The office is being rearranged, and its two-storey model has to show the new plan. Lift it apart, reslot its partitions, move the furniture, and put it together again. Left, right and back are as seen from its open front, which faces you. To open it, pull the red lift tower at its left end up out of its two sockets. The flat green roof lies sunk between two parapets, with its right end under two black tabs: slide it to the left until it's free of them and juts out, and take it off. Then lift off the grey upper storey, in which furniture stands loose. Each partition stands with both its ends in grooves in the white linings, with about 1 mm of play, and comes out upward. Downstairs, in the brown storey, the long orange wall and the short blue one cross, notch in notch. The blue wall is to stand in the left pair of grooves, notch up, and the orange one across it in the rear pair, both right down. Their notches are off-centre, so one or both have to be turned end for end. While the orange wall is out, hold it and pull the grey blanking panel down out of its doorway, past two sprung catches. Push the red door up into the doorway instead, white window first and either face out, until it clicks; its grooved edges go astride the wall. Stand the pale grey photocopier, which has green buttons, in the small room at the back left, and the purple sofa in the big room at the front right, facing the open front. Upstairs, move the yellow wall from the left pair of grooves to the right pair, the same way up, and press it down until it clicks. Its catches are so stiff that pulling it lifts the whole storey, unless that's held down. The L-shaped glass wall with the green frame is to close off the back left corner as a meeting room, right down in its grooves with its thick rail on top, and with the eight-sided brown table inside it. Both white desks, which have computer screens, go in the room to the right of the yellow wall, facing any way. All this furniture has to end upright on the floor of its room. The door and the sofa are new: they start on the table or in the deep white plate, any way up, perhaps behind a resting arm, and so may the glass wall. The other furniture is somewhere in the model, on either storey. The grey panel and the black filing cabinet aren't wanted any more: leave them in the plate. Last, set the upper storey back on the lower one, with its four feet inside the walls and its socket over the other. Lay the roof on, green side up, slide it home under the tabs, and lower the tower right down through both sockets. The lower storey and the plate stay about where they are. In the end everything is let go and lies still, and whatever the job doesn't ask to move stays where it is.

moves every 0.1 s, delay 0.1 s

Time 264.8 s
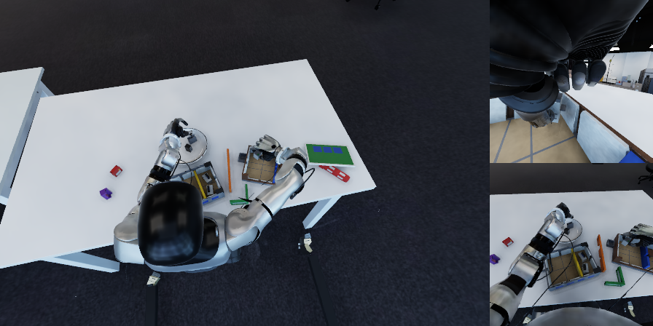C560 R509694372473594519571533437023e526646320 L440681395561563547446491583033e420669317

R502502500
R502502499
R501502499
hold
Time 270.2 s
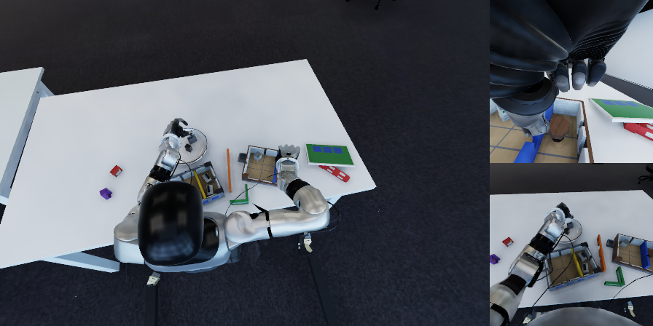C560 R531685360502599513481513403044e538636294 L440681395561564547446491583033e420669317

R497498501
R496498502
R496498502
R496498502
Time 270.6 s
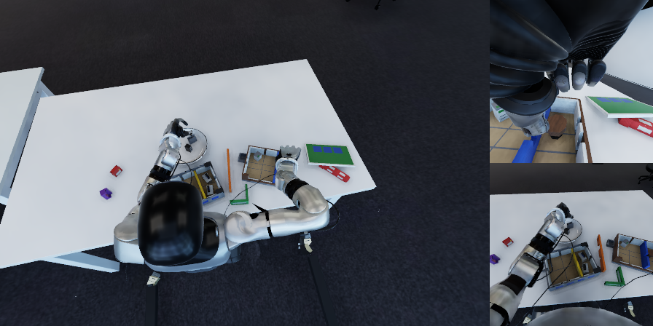C560 R531685359502599513478513403044e538636294 L440681395561564547446491583033e420669317

R497498502
R498499501
hold
hold
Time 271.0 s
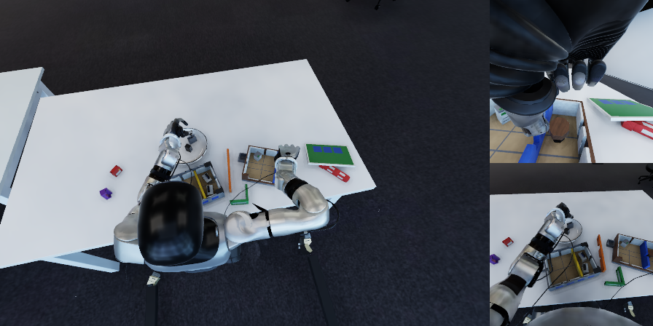C560 R530685360502599513479513403044e538635295 L440681395561564547446491583033e420669317

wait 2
R505509500500499500500
R509516501
R511520501500498501500
R509514500
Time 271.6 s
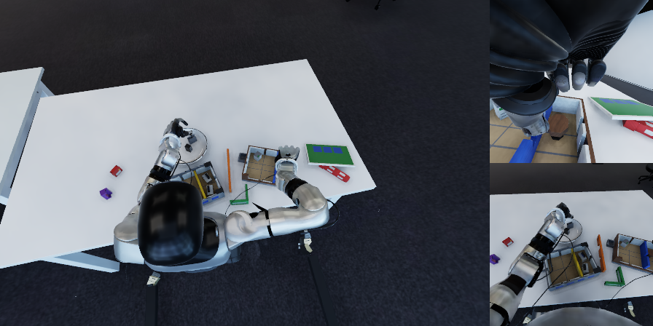C560 R531688360503599514482514403044e538636296 L440681395561564547446491583033e420669317

R506512499
R504512499
R504513499
R504509499
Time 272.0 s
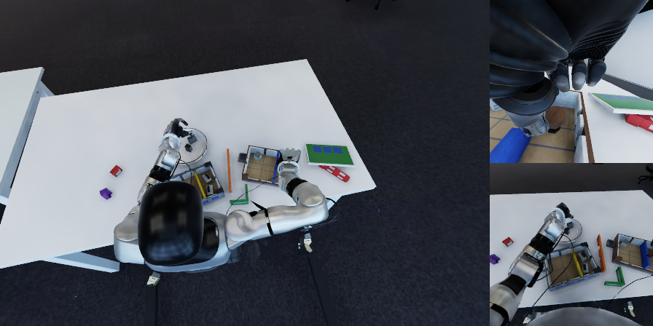C560 R533693360502599514483514402044e537636298 L440681395561564547446491583033e420669317

R504508499
R503509498
R503510498
R503509499
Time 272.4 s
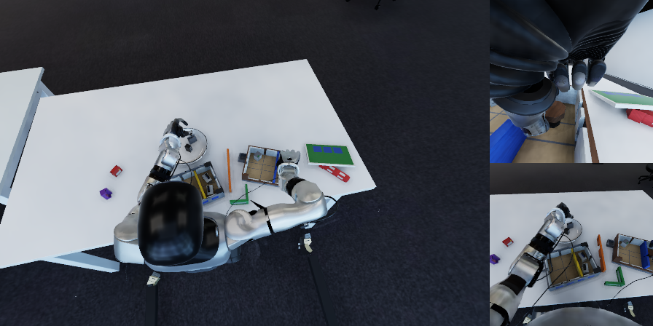C560 R533695360502599514483514402044e537636300 L440681395561564547446491583033e420669317

R503506499500502500460
R503503499500502500460e501504498
R504501498500502500474e502504496
R503500499500501500474
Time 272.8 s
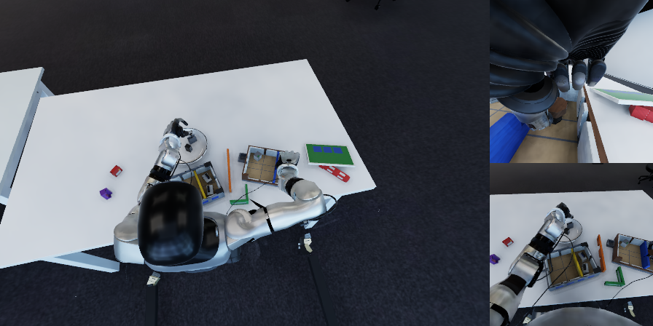C560 R532696361501599515483515403031e537637301 L440681395561564547446491583033e420669317

R503501498499501500474
R503502498
R503502497
R503501498
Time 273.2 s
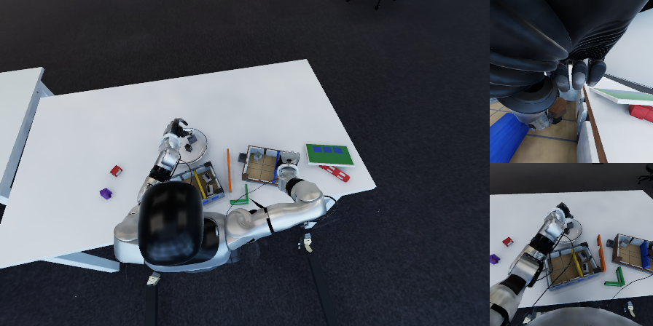C560 R533696361501599514482514403031e537637300 L440681395561564547446491583033e420669317

R502501498
R501501499
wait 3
L487493499503500503500
L473486497506499506500
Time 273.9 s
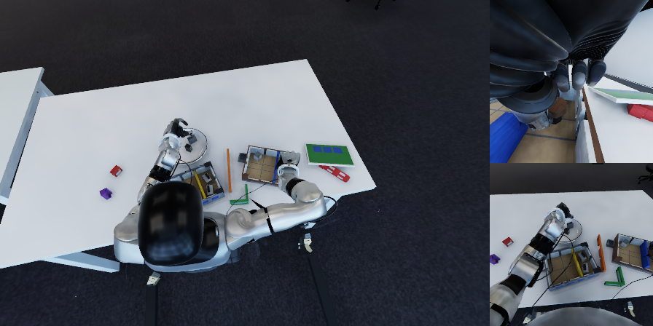C560 R533696360501599514482514403031e537637300 L439680394561564547445491583033e419669317

L467481496509499508500
L469479495509499508500
L469478496509499508500
L468479496509499507500
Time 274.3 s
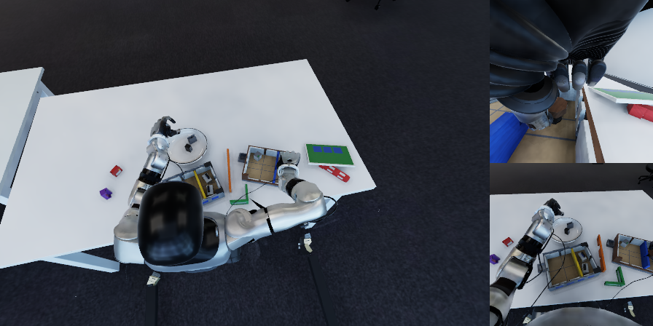C560 R533696360501599514482514403031e537637300 L426674393553564555445477580033e411670314

L467479496509499507500
L466478496509499507500
L468479496509499507500
L479485497506499505500
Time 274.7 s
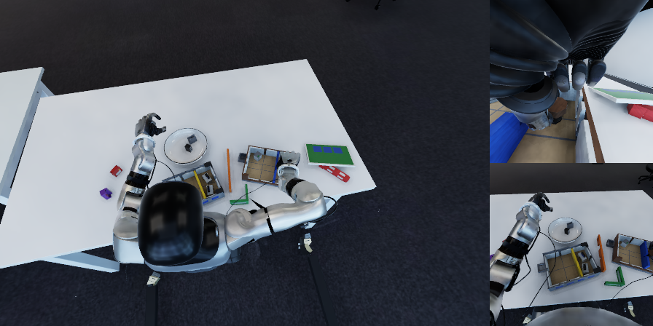C560 R533696360501599514482514403031e537637300 L414668392547563562446465577033e404669311

L482488498505499504500
L483489498505499503500
L481489498505499503500
L484490498504499502500
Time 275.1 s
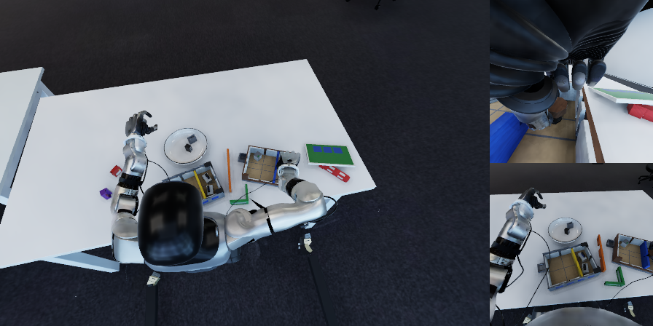C560 R533696360501599514482514403031e537637300 L409665391544562565448459575033e401668309

L486491499504499502500
L487494499503498502500
L488495499502498501500
L488495499502498501500
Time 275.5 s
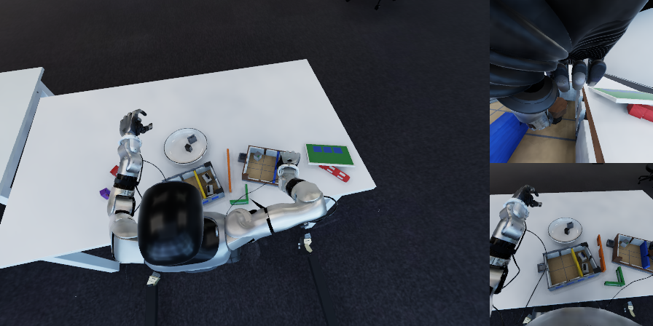C560 R533696360501599514482514403031e537637300 L406662390542561567449455573033e399668308

L488495499
L489496499502499501500
L491497499
L494499500
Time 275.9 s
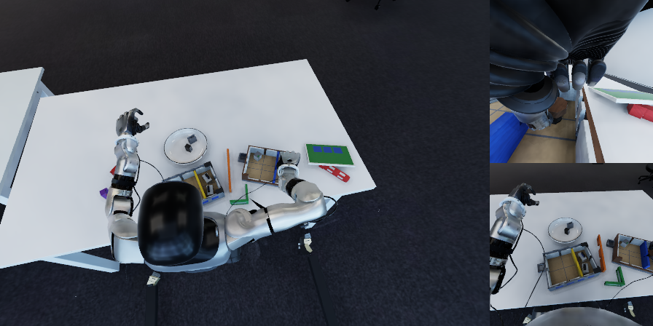C560 R533696360501599514482514403031e537637300 L404661390541560568449453572033e398667308

L495499500
L495499500
L496499500
L496499500
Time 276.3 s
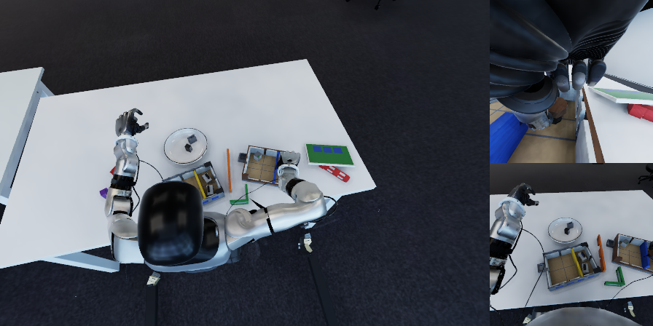C560 R533696360501599514482514403031e537637300 L403661390541560569449453572033e398667308

L497499500
L498499500
hold
hold
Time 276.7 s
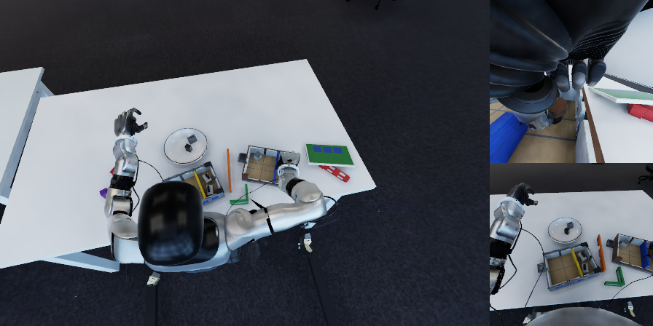C560 R533696360501599514482514403031e537637300 L402661390540560569448452571033e398667308

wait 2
R501488500
R501476500
R498465501
R493460505503497500490
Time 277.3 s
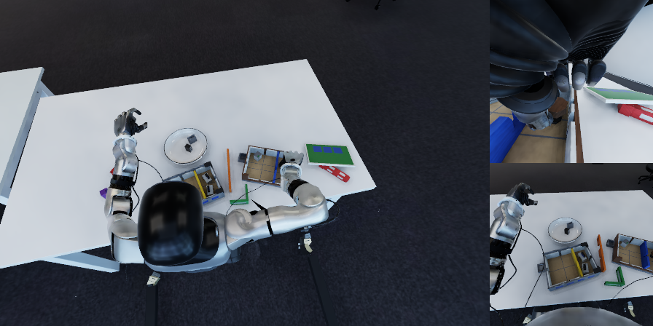C560 R535693359501599511479511403031e538637297 L402661390540560569448452571033e398667308

R479462509503493499490
R466465513503488499490
R455473513503485499490
R454480512503485500490
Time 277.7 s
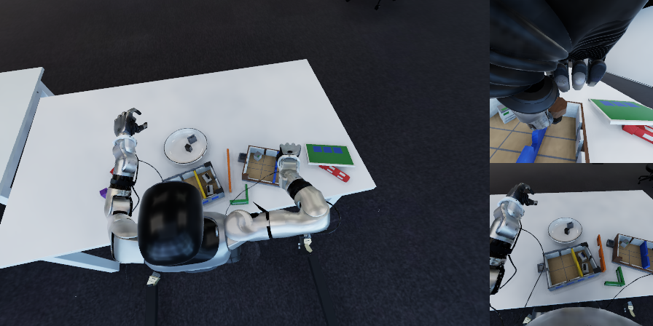C560 R527682361500599511487511401031e538635294 L402661390540560569448452571033e398667308

R453485510503485500490
R468487508504490500490
R468488505504490501490
R463488504503488501490
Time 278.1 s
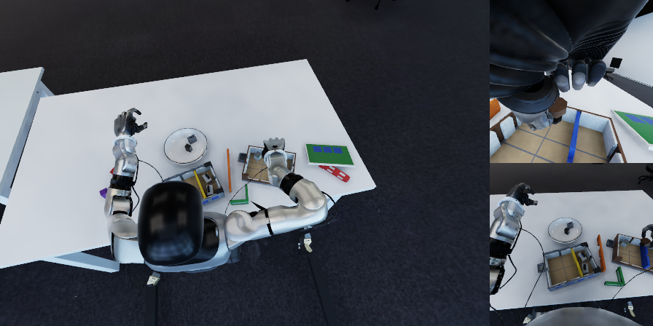C560 R517680362499599511499511401031e537634298 L402661390540560569448452571033e398667308

R453487505503485501490
R466489504503489501490
R467490502504490501490
R463489501504488501490
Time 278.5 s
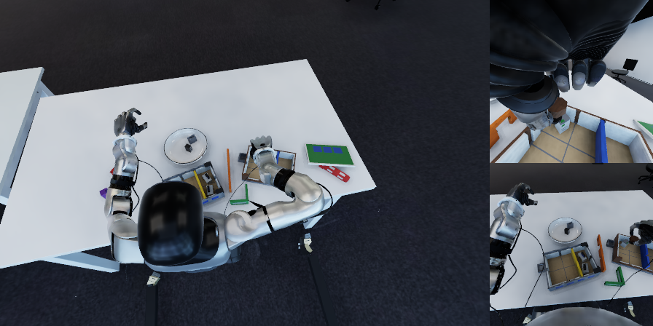C560 R505679363498599510512510401031e535633304 L402661390540560569448452571033e398667308

R453489500504485501490
R467489501504490502490
R468490499504490502490
R464490498504489502490
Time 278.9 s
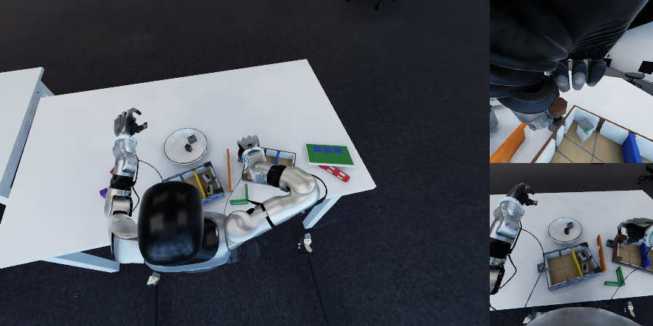C560 R494678362496599510524510403031e532632309 L402661390540560569448452571033e398667308

R454491496503485501490e488501520
R467491498503489501490e492503514
R468491497504489502490
R464489496506488502490
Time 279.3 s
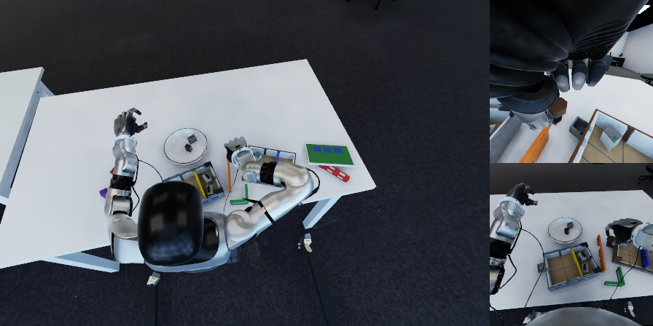C560 R483678360495600508536509407031e528633315 L402661390540560569448452571033e398667308

R455492492505485502490
R469492495504490502490
R470495493503491502490
R467496490503489502490
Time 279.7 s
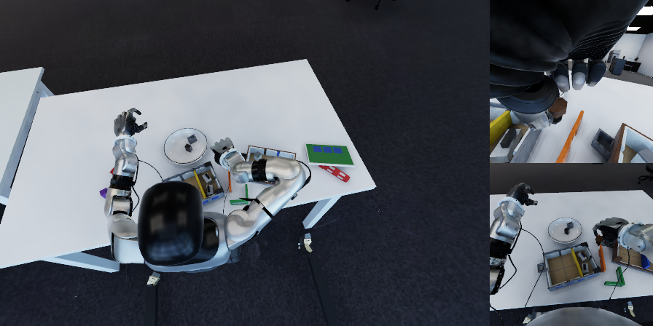C560 R472678358493599508547510413031e524633319 L402661390540560569448452571033e398667308

R458497486503486502490
R471495492504491502490
R471496491504491502490
R468497488503489502490
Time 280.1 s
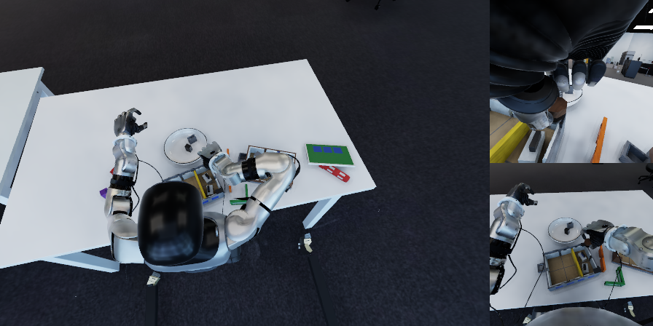C560 R461680353492599508558511419031e517634325 L402661390540560569448452571033e398667308

R460499484503486502490
R473496490503491502490
R474496490503492502490
R470498488503491502490
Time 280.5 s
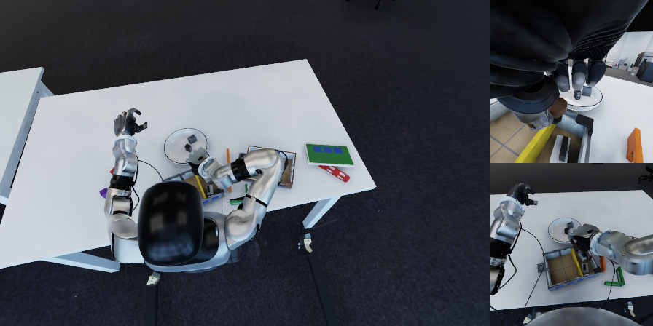C560 R452682348492599506568510427031e511636329 L402661390540560569448452571033e398667308

R464500483503488503490
R475497490503492503490
R479496492504494503490
R480496492504494503490
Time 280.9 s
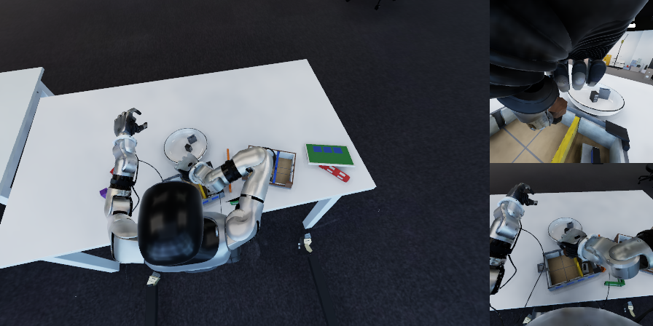C560 R443684343491600504575509435031e503638332 L402661390540560569448452571033e398667308

R480497491504494503490
R484495494504495503490
R485494495504495503490
R487494496503496503490
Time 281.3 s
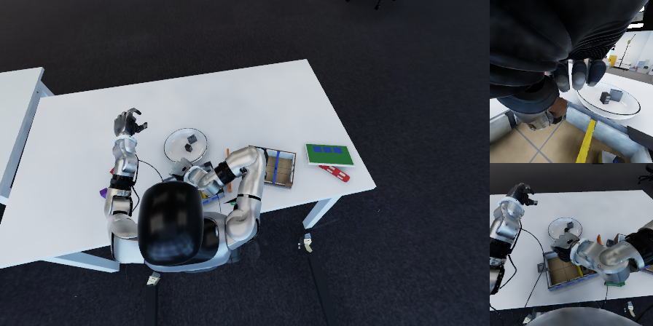C560 R438686339491600504579509439031e498640333 L402661390540560569448452571033e398667308

R488494496503496503490
R488494497503496503490
R488493497504496503490
R488494496504496503490
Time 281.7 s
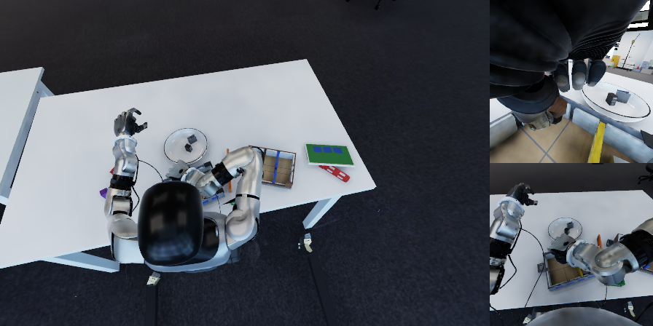C560 R435687337491600503580509441031e496640333 L402661390540560569448452571033e398667308

R491493497503497503490
R493493500503498503490
R495492502503498503490
R495492501503498503490
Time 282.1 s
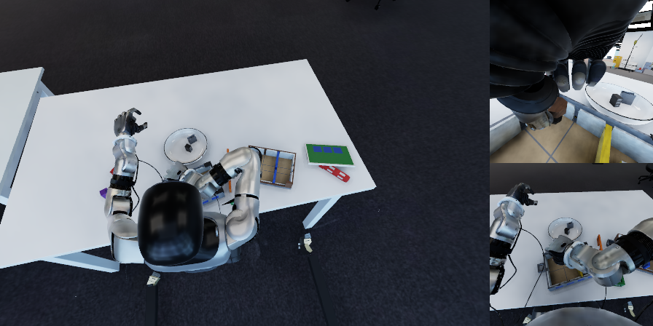C560 R434687336491600504581510442031e495641333 L402661390540560569448452571033e398667308

R494492500503498503490
R494492500503498503490
R495493500503498503490
R497495501502499502490
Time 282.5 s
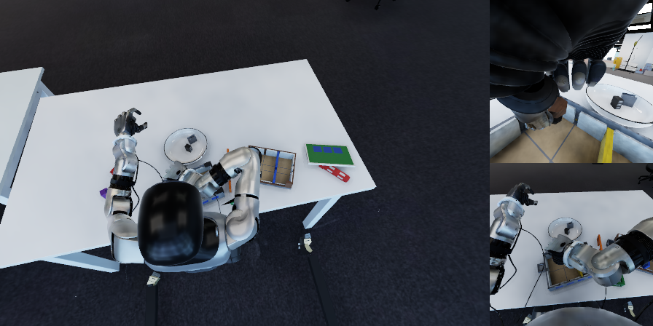C560 R433686337489599505581512443031e495641333 L402661390540560569448452571033e398667308

R499497500
hold
hold
hold
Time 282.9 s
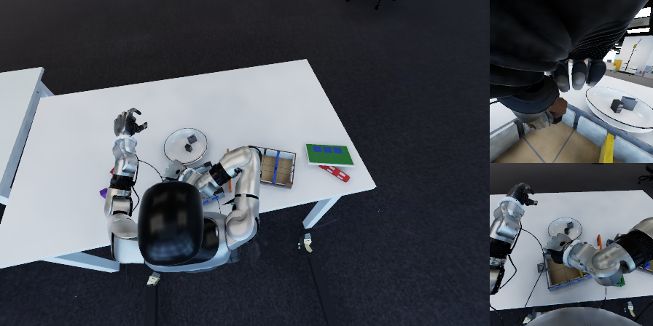C560 R433685337488599506582513444031e494641333 L402661390540560569448452571033e398667308

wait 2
R498506499
R496510498500500501490
R496512498
R499512501
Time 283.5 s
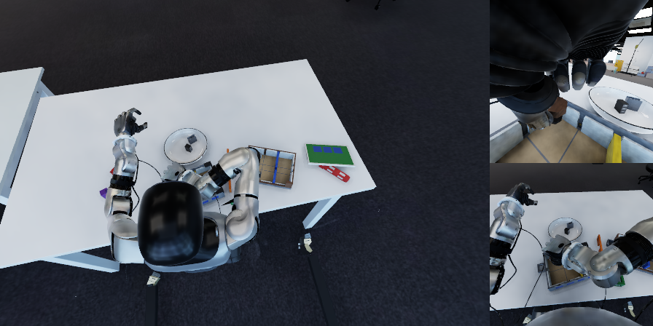C560 R432686336486599506582514445031e494642334 L402661390540560569448452571033e398667308

R500512501
R501512501
R502512501
R502512500
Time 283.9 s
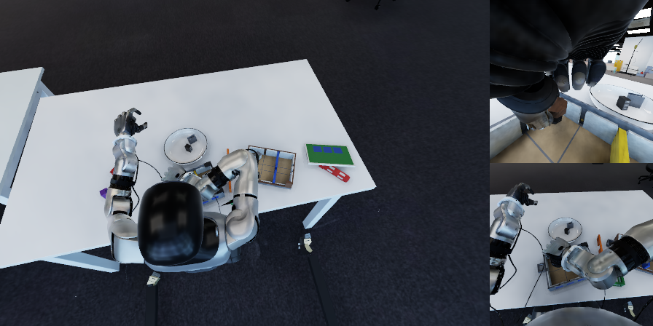C560 R431689336486599506582515444031e493644334 L402661390540560569448452571033e398667308

R501511500
R501508500
R501505500
R501504499
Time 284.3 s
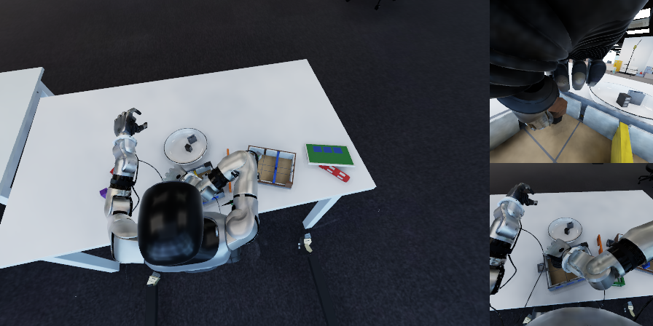C560 R432692336486599506581515444031e492646334 L402661390540560569448452571033e398667308

R501503499
R501503499
R501503499
R501503500
R501502500
hold
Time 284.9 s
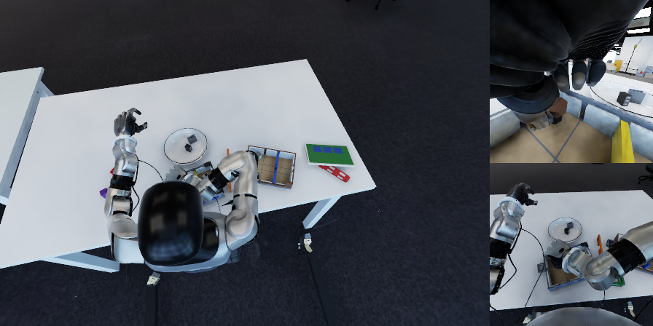C560 R432692336487599506582515444031e492646334 L402661390540560569448452571033e398667308

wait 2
R500503500
R500506500
R500507500
R499507500
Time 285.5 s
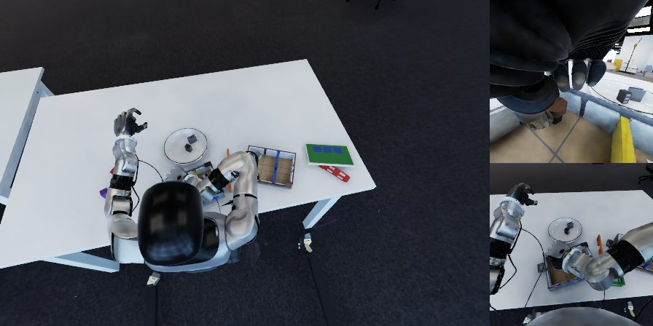C560 R432694336487599506581514444031e492647334 L402661390540560569448452571033e398667308

R499507500
R499507500
R500505501
R500503500
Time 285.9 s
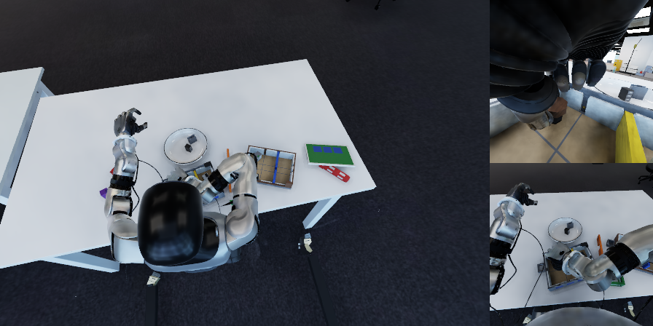C560 R431696336486599507581515444031e492649334 L402661390540560569448452571033e398667308

R500500500500500500490
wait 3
R500500500500500500514
R500501500500500500508
R500500500500500500507
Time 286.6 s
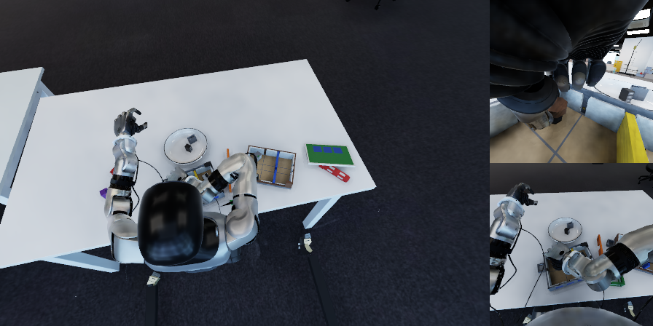C560 R431696336486599507581516444031e492649333 L402661390540560569448452571033e398667308

hold
hold
hold
R502501499500500500515
R504501498500500500515
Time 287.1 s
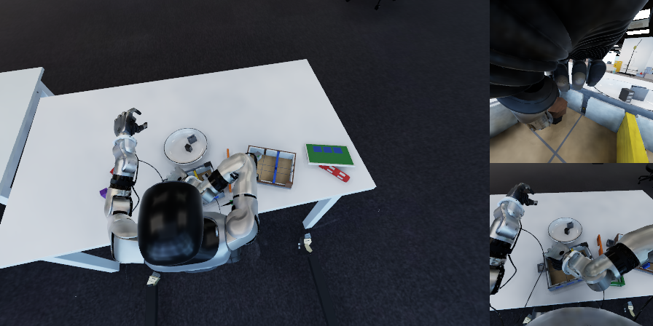C560 R431696336486599507581516444037e492649333 L402661390540560569448452571033e398667308

R503501498500500500508
R501499498
hold
hold
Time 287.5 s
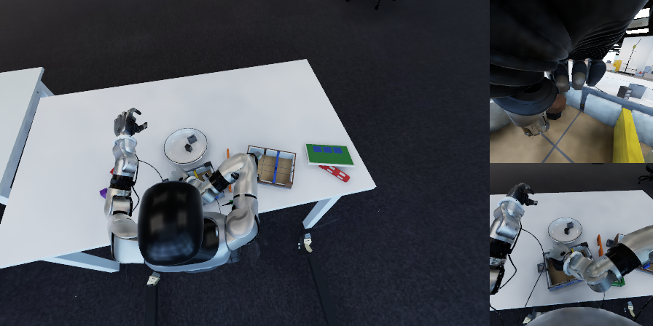C560 R432696336486599506581515444043e492649333 L402661390540560569448452571033e398667308

hold
hold
hold
hold
hold
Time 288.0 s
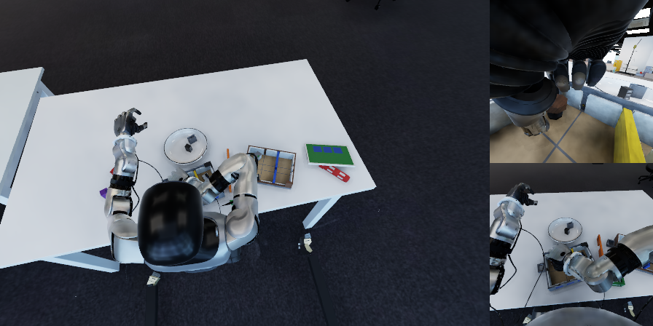C560 R432696335486599506581515444043e493649333 L402661390540560569448452571033e398667308

hold
R500488501
R500477501
R500468500
R501468497
R511465496498497499484
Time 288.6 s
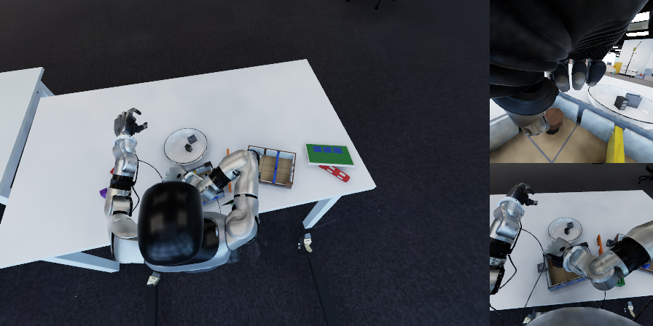C560 R432688336486599508582517445043e495643333 L402661390540560569448452571033e398667308

R521462494498494498484
R529469492498490497492
R531479487497487497500
R532490487497487496500
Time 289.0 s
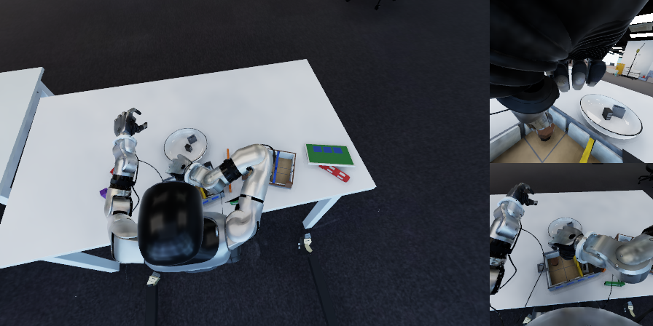C560 R442674336487599507585515450031e508632329 L402661390540560569448452571033e398667308

R533494487498487496500
R531500488498486496500
R531504489498487496500
R531509490498487496500
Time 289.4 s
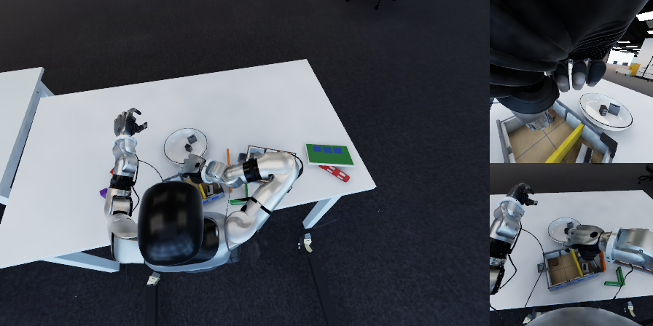C560 R454672333488599504592512462031e522629319 L402661390540560569448452571033e398667308

R532510493498488496500
R533513493498488495500
R534515493498489495500
R537518492497488495500
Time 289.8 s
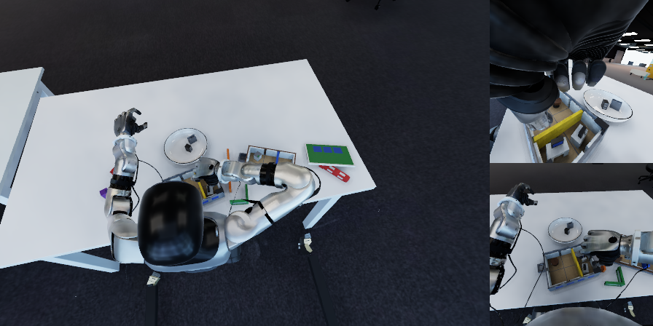C560 R465675331491600503596509474031e531631310 L402661390540560569448452571034e398667308

R538519492497488496500
R539521492497487496500
R539521492497488496500
R531517493497491497500
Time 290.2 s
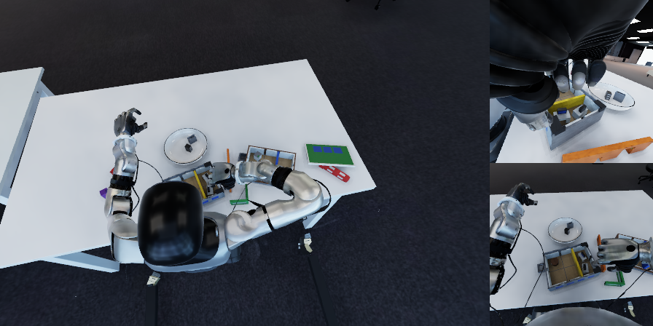C560 R477680329495600502599506488031e535633303 L402661390540560569448452571034e398667308

R531515493497492497500
R529514494497492498500
R530514494497492497500
R522511495497494498500
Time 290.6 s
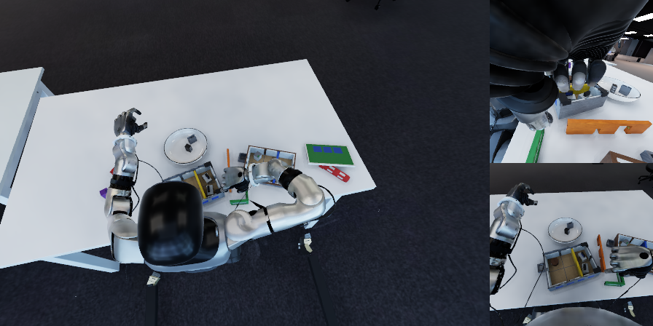C560 R486684328497600502600503497031e536634300 L402661390540560569448452571034e398667308

R519508496497496498500
R516507496497497499500
R515506496497497499500
R512505497498498499500
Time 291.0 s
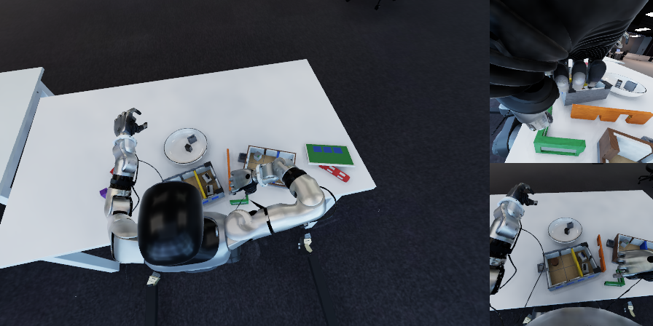C560 R493687327500600501600500504031e536635300 L402661390540560569448452571034e398667308

R510505497
R509504497498499500500
R509504497
R509504498497499500500
